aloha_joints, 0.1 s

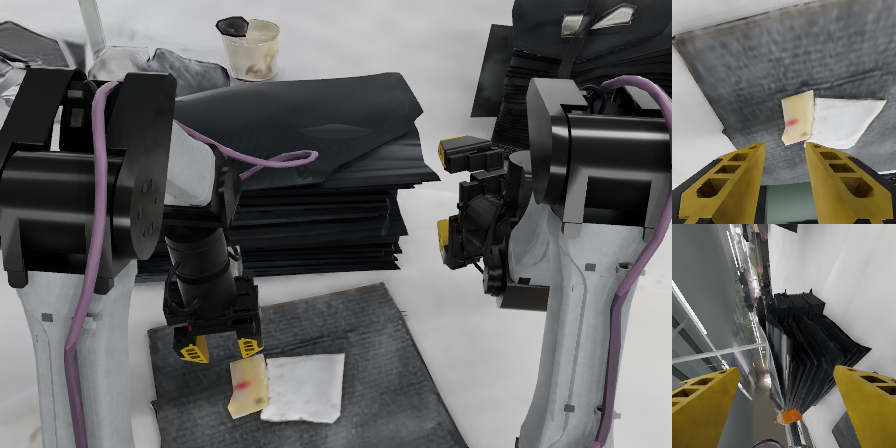R joints -13 115 38 62 -27 85, 463 -197 167, 94 26 -23, -23 -3 -97, 94. L joints -13 113 64 -41 5 -12, 320 88 70, -1 -8 -100, -1 -100 8, 40. Camera -257 32 742, 76 -9 -65, -12 -99 1
[-0.219, 1.967, 1.125, -0.723, 0.084, -0.204, 0.42, -0.219, 1.999, 0.658, 1.074, -0.475, 1.479, 1.00]

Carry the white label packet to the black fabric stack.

[-0.219, 1.967, 1.125, -0.723, 0.084, -0.204, 0.42, -0.214, 2.011, 0.674, 1.108, -0.467, 1.480, 1.00]
